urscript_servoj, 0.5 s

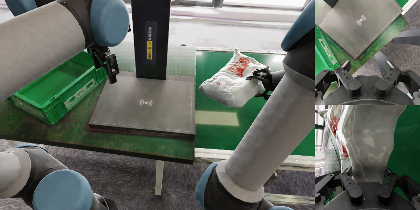R joints -216 -71 116 -136 -46 1, 598 -299 115, 41 56 -72, -42 -58 -69, 72. L joints -204 -117 115 -90 -90 18, 332 247 313, 2 -1 -100, -67 -74 0, 85. Camera -126 18 702, 67 10 -73, 16 -99 2
servoj([-3.7613, -1.2340, 2.0272, -2.3720, -0.8039, 0.0118]) # right
rq_move(39) # right
servoj([-3.5566, -2.0394, 2.0156, -1.5670, -1.5741, 0.3204]) # left
rq_move(0) # left

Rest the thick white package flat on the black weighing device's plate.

servoj([-3.4500, -1.4408, 2.4246, -3.0176, -0.9373, 0.7010]) # right
rq_move(155) # right
